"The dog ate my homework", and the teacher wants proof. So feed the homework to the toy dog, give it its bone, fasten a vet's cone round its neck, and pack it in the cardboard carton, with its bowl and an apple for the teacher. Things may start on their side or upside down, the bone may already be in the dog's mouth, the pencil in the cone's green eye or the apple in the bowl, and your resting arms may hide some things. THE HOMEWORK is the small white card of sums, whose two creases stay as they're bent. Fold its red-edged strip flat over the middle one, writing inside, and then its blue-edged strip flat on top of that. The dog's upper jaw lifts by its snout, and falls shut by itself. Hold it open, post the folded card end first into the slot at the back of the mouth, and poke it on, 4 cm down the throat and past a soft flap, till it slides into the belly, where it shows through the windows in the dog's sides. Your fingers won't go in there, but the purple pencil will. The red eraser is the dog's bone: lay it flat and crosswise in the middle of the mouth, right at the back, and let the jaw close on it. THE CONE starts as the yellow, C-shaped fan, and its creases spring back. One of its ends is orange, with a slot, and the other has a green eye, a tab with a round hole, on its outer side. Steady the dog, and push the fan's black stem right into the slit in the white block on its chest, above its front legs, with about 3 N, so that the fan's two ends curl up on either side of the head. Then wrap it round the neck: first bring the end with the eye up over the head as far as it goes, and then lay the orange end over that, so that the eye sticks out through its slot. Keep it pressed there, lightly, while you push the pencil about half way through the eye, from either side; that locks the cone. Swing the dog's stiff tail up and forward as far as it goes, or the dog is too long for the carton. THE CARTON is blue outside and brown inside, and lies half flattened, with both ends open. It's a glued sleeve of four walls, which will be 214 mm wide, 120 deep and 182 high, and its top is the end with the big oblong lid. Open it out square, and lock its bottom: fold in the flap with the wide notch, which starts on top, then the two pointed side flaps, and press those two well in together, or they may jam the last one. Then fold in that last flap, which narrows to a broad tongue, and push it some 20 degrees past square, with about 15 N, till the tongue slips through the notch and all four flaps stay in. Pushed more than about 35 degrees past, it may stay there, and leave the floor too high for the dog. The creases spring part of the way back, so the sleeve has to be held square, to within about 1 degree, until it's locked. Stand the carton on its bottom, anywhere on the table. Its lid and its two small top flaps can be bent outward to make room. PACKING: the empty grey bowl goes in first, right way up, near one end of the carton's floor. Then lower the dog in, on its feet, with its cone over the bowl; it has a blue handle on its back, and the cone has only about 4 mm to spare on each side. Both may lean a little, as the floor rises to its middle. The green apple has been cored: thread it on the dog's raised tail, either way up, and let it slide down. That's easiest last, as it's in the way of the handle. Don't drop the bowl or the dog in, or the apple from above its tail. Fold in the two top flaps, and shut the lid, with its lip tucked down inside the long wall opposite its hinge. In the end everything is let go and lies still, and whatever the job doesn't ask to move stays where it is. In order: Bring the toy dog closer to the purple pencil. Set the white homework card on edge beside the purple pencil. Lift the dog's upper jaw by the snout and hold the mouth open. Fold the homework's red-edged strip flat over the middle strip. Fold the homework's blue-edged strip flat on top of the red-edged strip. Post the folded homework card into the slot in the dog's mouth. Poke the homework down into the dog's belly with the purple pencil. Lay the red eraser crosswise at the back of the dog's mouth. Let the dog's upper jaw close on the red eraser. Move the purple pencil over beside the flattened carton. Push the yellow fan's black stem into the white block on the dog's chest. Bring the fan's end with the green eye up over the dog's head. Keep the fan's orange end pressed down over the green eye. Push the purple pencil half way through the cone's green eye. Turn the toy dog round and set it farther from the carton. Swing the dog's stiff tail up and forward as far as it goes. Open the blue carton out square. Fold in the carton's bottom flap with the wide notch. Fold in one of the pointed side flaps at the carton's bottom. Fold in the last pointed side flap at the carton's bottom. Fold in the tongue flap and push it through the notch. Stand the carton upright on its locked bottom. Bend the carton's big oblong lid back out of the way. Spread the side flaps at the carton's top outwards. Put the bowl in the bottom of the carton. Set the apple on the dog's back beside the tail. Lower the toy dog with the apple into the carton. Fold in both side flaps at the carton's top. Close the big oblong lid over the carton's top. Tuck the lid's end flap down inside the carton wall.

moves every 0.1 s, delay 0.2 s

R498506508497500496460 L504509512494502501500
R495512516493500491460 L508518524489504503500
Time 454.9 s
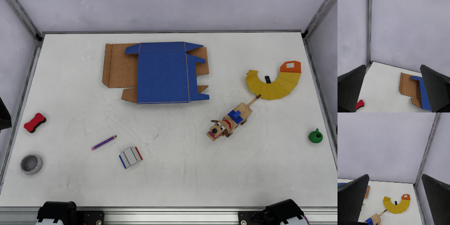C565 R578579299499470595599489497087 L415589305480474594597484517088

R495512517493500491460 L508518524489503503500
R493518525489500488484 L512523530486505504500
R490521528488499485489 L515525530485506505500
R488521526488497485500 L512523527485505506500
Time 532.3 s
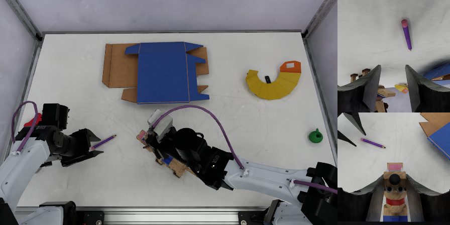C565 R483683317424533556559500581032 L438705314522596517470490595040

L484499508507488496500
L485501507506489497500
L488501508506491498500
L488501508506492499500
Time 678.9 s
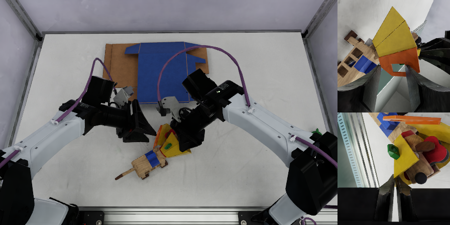C565 R507687308438574474518546587002 L485685318579561506560421517040

R498500504 L507497500504493500500
R499500504 L505498501505495499500
R498500504 L504498503505497499500
R498500503 L504499503505498499500
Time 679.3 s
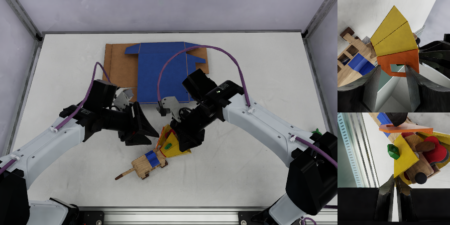C565 R507687308438574474518546587002 L487685317577563510560423523040

R498500503 L504498503506499499500
R499500503 L504498502506499498500
R499500503 L504497502506499498500
R498500503 L504497502506499498500
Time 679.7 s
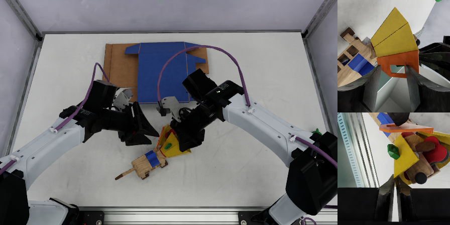C565 R507687308438574474518546587002 L487685317577564510560424524040

R498500504 L504498502506500498500
R499500503 L504498501506500498500
R499500503 L504498501506500498500
R498500503 L504498501506500498500
R498500503 L504498501506500498500
R498500503 L504498501506500498500
R499500504 L503497502506500499500
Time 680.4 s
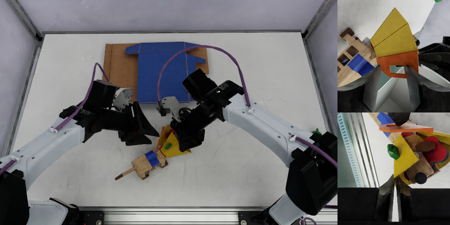C565 R507687308438574474518546587002 L487685317577563511560424524040

R499500503 L503496503505500499500
R499500503 L502497504504499499500
R498500503 L501498503
R498500503 L501499502
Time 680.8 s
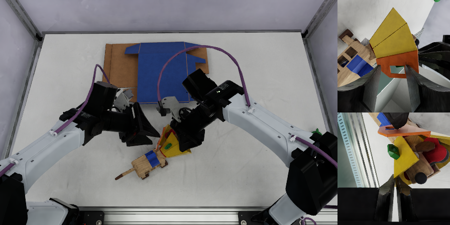C565 R507687308438574474518546587002 L488685317577562513559422521040

R499500503 L501499502
R499500504 L501499502
R499500504 L501499502
R499500503 L501499501
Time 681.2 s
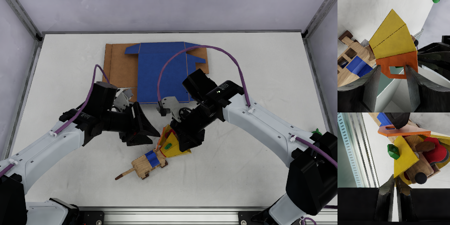C565 R507687308438574474518546587002 L488685317577562513559422521040

R498500503
R498500503
R498500503
R499500504
R499500504 L502498498500499500500
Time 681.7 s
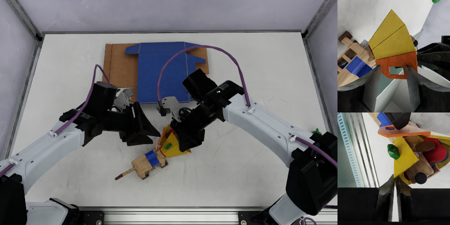C565 R507687308438574474518546587002 L488685318577562514559422521040

R499500504 L504497495499497501500
R498500503 L505496492499496502500
R498500503 L506496491498494502500
R499500503 L506498492498492503500
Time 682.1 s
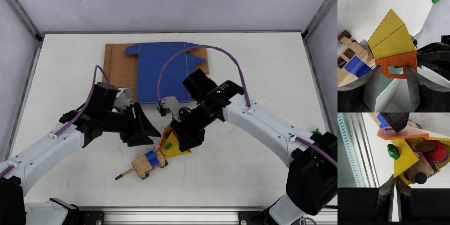C565 R507687308438574474518546587002 L489684317577562515559422521040

R499500504 L506501494496490503500
R499500504 L507503495496489503500
R499500503 L507504497496489503500
R499500503 L507504498496490503500
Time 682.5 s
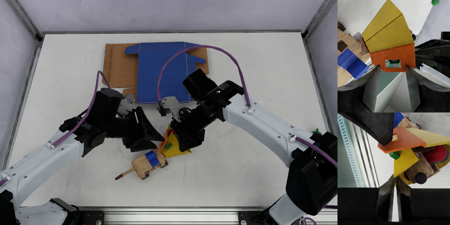C565 R507687308438574474518546587002 L491683313575564518560424525040

R499500503 L508504499497491502500
R498500503 L505504502498493502500
R499500503 L504505502499495501500
R499500503 L505505503500496501500
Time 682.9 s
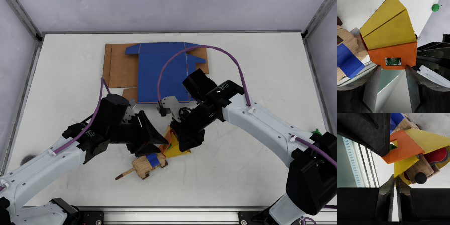C565 R507687308438574474518546587002 L494684310572567521559426532040

R499500503 L505505503
R499500503 L506506503
R499500503 L507507505
R499500503 L506508505
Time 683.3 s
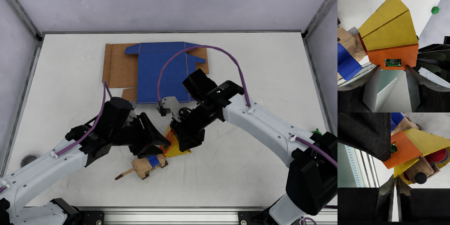C565 R507687308438574474518546587002 L495684310571567523559426533040

R499500503 L505509504
R499500503 L503509504
R499500503 L501508504
R499500503 L501508504
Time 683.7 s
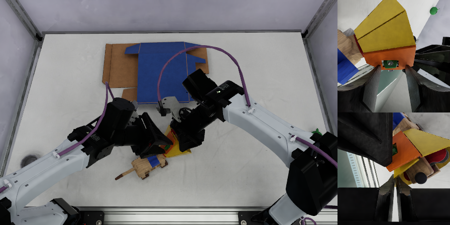C565 R507687308438574474518546587002 L497684310571566524558425533040

R499500503 L501508503
R499500503 L501508503
R499500503 L500508503
R499500502 L500508503
R499500502 L500508503
L500508503
L500508503
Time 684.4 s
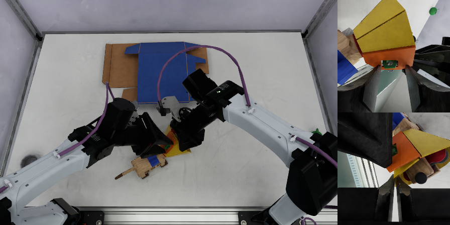C565 R506687308438574475518545587002 L497684311571566524558425533040

L500508503
L500505502
L499502501
L499501501
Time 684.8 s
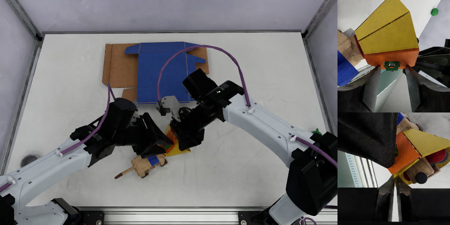C565 R506687308438574475518545587002 L497686311571567523559426534040

hold
L498500504499499500494
L496500506499498499494
L496500507498498499489
L496499507498498499489
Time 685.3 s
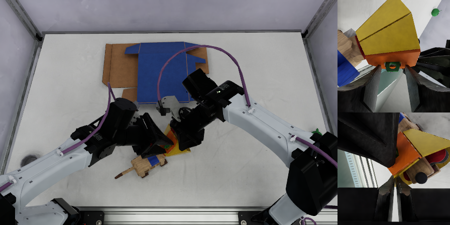C565 R506687308438574475518545588002 L497687311571567523559427534035

L497499505499499499489
L499498503499499499489
L499498503499500499489
L498499503499499500489
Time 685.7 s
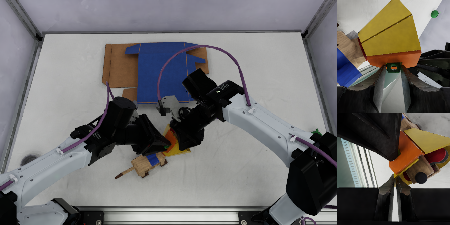C565 R506687309438574475518545588002 L497686312571567523558426536022

L498499502499500500489
L498499503499500500494
L498499503499500500494
L498499503499500500494
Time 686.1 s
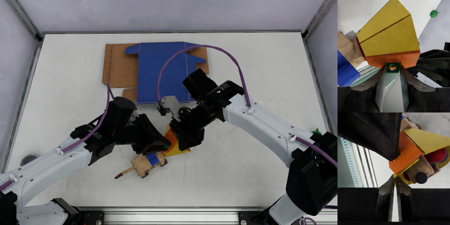C565 R506687309438574475518545588002 L497686312571567523558426536021

L498499502499500500504
L498499503
L498499502
L498499502
L498499502
R506493502499500499514 L498499502
R512486504499500499511 L498499502
R518479506499499500510 L498499502
R523477504 L499499502
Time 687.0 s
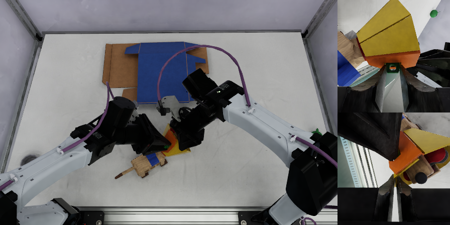C565 R506686309437574476518544588007 L497686312571566523557426536021

R524484501498498498500
R524489499498497499500
R526501501500495500500
R528508506502493502500
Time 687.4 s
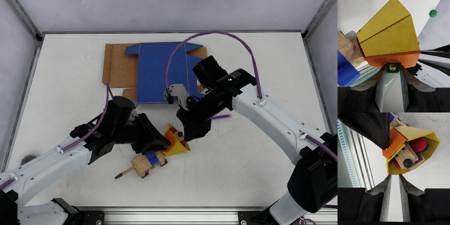C565 R511680315435574480519541589013 L496686312572566522557426537021

R531514513505492504500
R533519515506491505500
R532524514505490505500
R531528513505488505500
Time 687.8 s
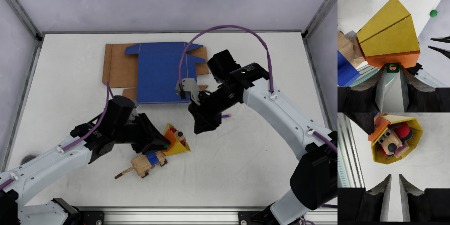C565 R520681323433573486515532594013 L496686312571567522557427537021

R530531514504488505500
R530533514504488506500
R521527504501490505500
R520525504501490505500
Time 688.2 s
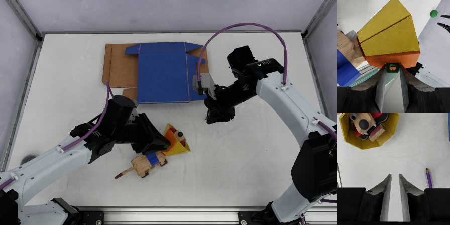C565 R529685331431572490508521597013 L496686312571567522557427537021

R520525505502490506500
R524528510502489507500
R529529515503490508500
R528526516504490508500
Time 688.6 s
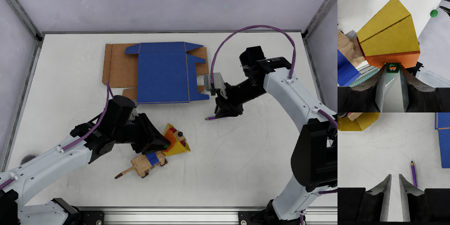C565 R537691338429570492500512599013 L496686312571567522557427537021

R520518511504490508500
R514514506502491507500
R510513503501492507500
R508512500498493507500
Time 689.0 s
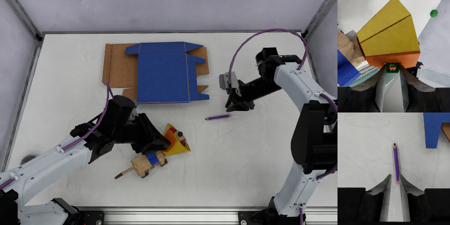C565 R548698347427568494494502600013 L496686312571567522557427537021

R506514496496494506500
R504515493494496506500
R501514490493497505500
R499511488492498505500
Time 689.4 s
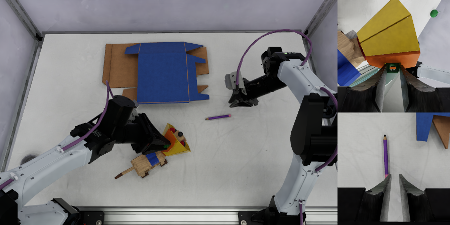C565 R551701352425566495488493599013 L496686312571567522557427537021

R497511487492498504500
R496512487491499504500
R495514487491499504500
R496517487490500504500
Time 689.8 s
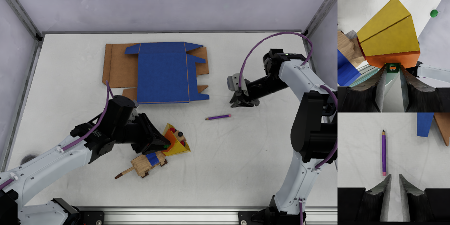C565 R552703352424565495485491599013 L496686312571567522557427537021

R496516487491500503500
R496514486491500503500
R496512486491500503500
R496512484490500503500
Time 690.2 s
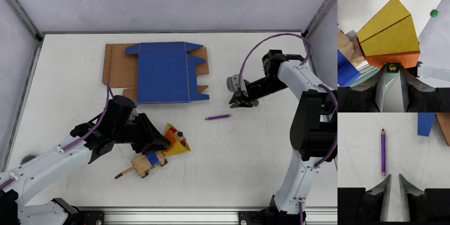C565 R552705353424565494485491598013 L496686312571567522557427537021

R496512483490500503500
R495511483489500503500
R496511483489500503500
R496511483489500503500
R496511483489500503500
R496511483489500503500
R496511483489500503500
R496511483489500503500
R496511483489500503500
R496511483489500503500
R496510483490500503500
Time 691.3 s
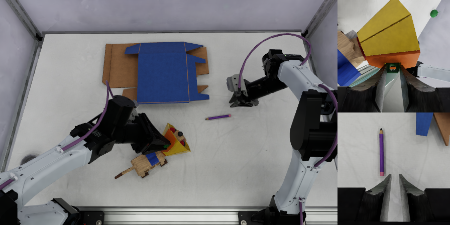C565 R552705353424565495485490598013 L496686312571567522557427537021

R497507484491500503500
R497506484491500503500
R497506484491500503500
R496506484491500502500
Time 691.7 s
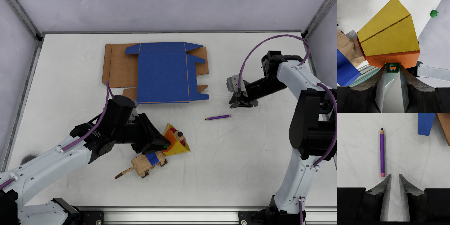C565 R552706353424564494485491598013 L496686312571567522557427537021

R496506484491501502500
R497506484490501502500
R498506484491501502500
R497505486491501502500
R497505485491501502500
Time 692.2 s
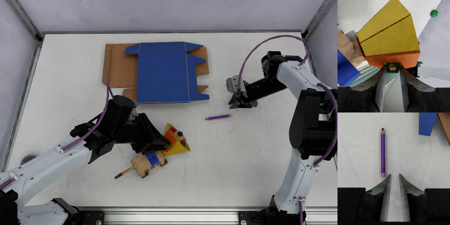C565 R552706353424564494484492598013 L496686312571567522557427537021

R497505485491501502500
R498505486491501502500
R497511483491501502513
R496515481491500502513
R495517480491500502509
R496516484493501502500
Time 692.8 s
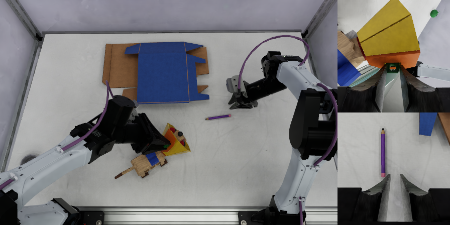C565 R552707352424564493484492598020 L496686312571567522558427537021

R497516487494501502500
R497516488494501502500
R497512490494501502500
R497513490494501502500
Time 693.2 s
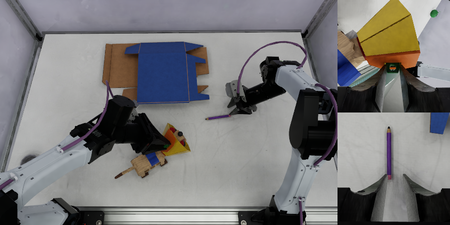C565 R552711350424564492484494599025 L496686312571567522558427537021

R497515489493501502500
R497516488492501502500
R497514488492501502500
R497511488492501502500
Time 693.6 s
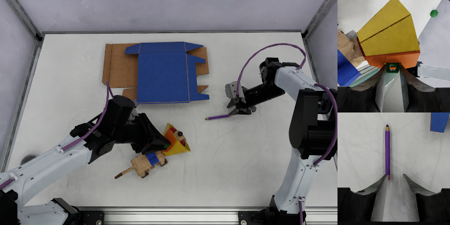C565 R552712350424564493484492599025 L496686312571567522558427537021

R497509488493501502500
R497509488493501502500
R497509488493501502500
R497509487492501501500
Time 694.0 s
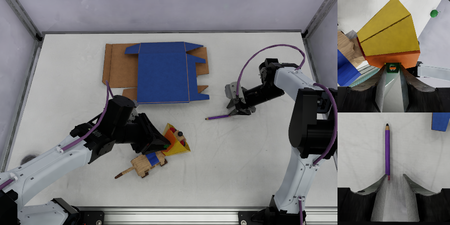C565 R552713350423564493485492599025 L496686312571567522558427537021

R497509487492500501500
R498509488493500501500
R498509488493500501500
R499509488493500500500
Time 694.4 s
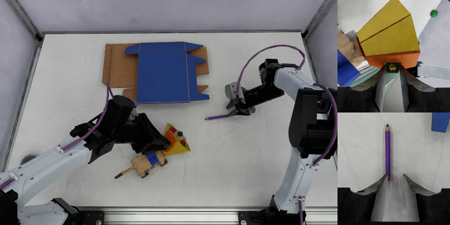C565 R551713350423563493485493599025 L496686312571567522558427537021

R499509488493500500500
R499509488493500500500
R499509488493500500500
R499509488493500500500
R499509488493500500500
R499509489493500500500
R499508489493500500500
R500508489494500499500
R500508490494500499500
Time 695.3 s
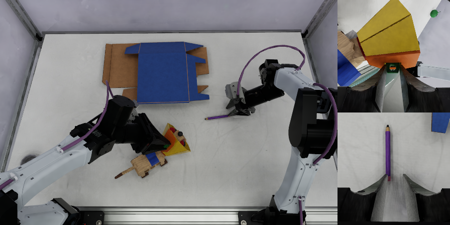C565 R551713350422562493486493599025 L496686312571567522558427537021

R500508489494500498500
R501505491495500498500
R500506489493500498500
R501506489493500498500
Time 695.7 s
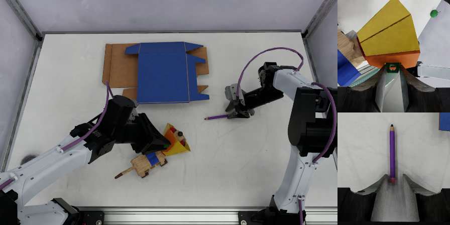C565 R551715348421561491486496599025 L496686312571567522558427537021

R501506489494500498500
R501506489494499497500
R501506490494499497500
R501506490494499497500
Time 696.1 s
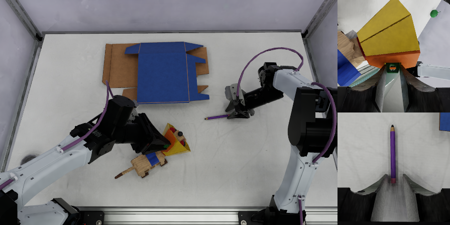C565 R551715348421561491486497599025 L496686312571567522558427537021

R501506490494499497500
R501506490494499497500
R501506490494499497500
R501506490494499497500
R502506491495499497500
R502505493496499497500
R502506493496499497500
R502506493496499497500
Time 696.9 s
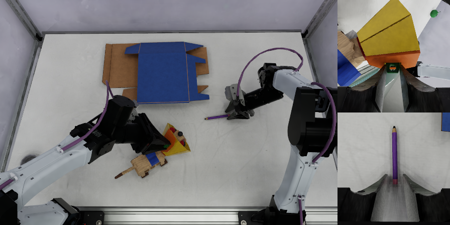C565 R551715347421560490486498599025 L496686312571567522558427537021

R502506493496499497474
R502506493496499496474
R502505494497499496484
R503505494497499496494
R503505494497499496494
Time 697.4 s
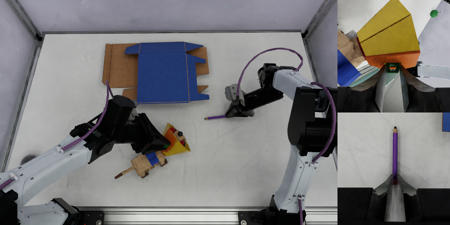C565 R550715347420559490486499599007 L496686312571567522558427537021

R503505494497499496494
R503505494497499496494
R503505494497499496494
R503505494497499496494
R503505494497499496494
R503505494497499496494
R503505494497499496494
R503505494497499496494
R503505494497499496494
R502493493497499496494
R502480492496499495494
R498467483495499493494
R495455478495499490494
R489441469495498485494
R484431461495499483494
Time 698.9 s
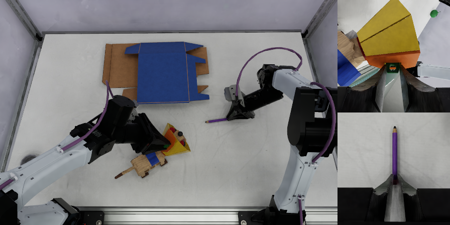C565 R551714343423562484485507599007 L496686312571567522558427537021

R482433453494501479494
R483441449492504477494
R487450450493507475494
R490455452495510474494
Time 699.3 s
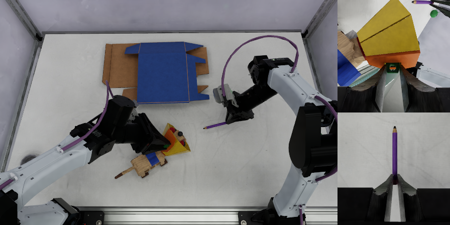C565 R545698333437574478483514597007 L496686312571567522558427537021

R492459455498512474494
R493459456502514475494
R495461459506517476494
R496463462509519478494
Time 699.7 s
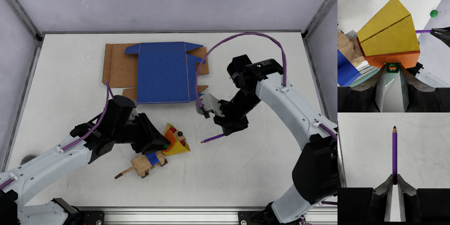C565 R540685316460589476492523597007 L496686312571567522557427537021

R496466465512521480494
R496469468514522482494
R496472471517524487494
R495474475520525490494
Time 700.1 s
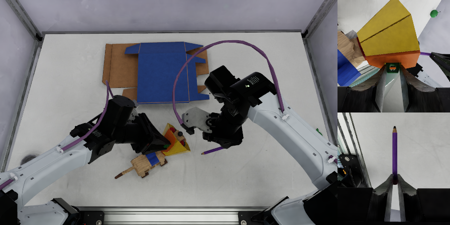C565 R536677304480597487507515599007 L496686312571567522557427537021

R494477479523526496494
R492479482524527500494
R490484485524527505494
R486485490525527510494
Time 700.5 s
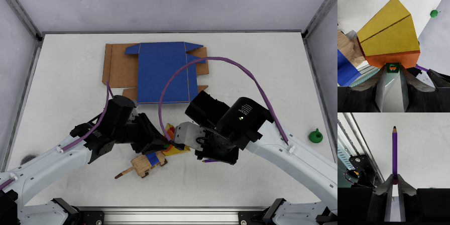C565 R535672295491600503522499598007 L496686312571567522557427537021

R482488493525526515494
R479488495525526519494
R476489496524525522494
R474490497523525525494
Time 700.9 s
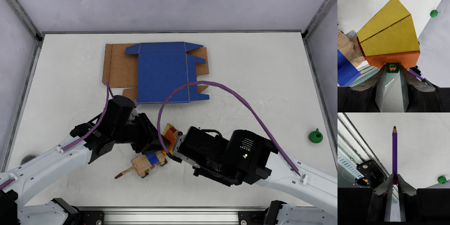C565 R534671287494597523539481590007 L496686312571567522557427537021

R472492498521524528494
R472493499520523531493
R469494499518521533493
R467494499517520535493
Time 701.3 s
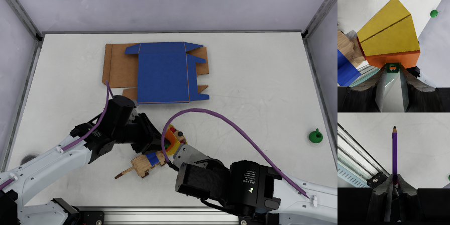C565 R530673282489590541555471578007 L496686312571567522557427537021

R465497500514519536493
R463499500512518537493
R463501502510516536493
R462500503508514535493
